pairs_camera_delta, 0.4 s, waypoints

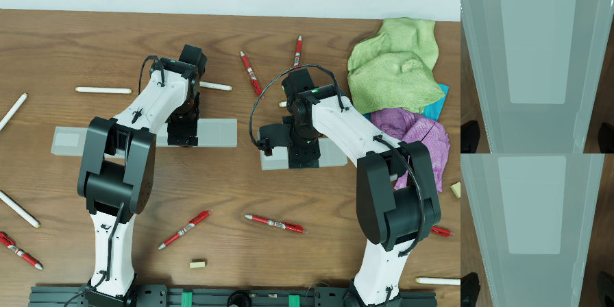R 160 -8 949, -1 34 94, -6 -94 34, 83. L -106 -61 961, -2 34 94, 1 -94 34, 83. Camera 930, 2 -32 -95

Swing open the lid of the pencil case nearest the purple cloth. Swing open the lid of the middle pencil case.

R: position x=+0 y=+0 z=+0 rotation rx=+0.2 ry=-0.1 rz=-0.2 grip=-8 | L: grip=-8
